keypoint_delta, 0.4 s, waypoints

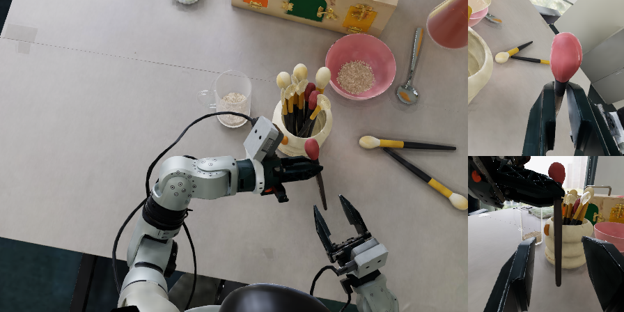R 156 784 119, -43 -13 89, 90 2 44, 39. L 127 750 179, 96 21 17, 27 -68 -68, 10. Camera 908, 0 97 25, 100 0 0

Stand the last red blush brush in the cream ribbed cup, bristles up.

R571449521466595455443591474 L508437522470548570464521560
